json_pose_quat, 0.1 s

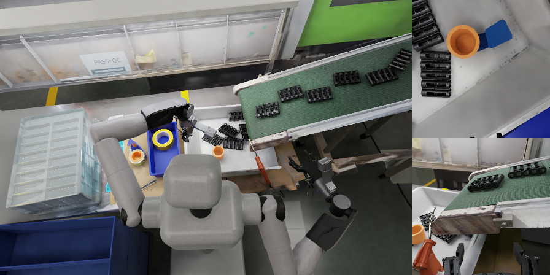R 263 -426 274, 90 36 -24, 37 -93 0, 70. L 431 69 163, 3 -3 -100, -88 48 -4, 32. Camera -179 -27 1287, 48 1 -88, -2 -100 -2
{"right": {"position": [0.263, -0.426, 0.274], "rotation": [0.114, -0.774, -0.148, -0.606], "gripper": 0.070}, "left": {"position": [0.431, 0.069, 0.163], "rotation": [0.004, -0.509, 0.860, -0.018], "gripper": 0.032}}

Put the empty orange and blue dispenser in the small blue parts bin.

{"left": {"position": [0.422, 0.004, 0.154], "rotation": [0.010, -0.396, 0.918, -0.022]}}
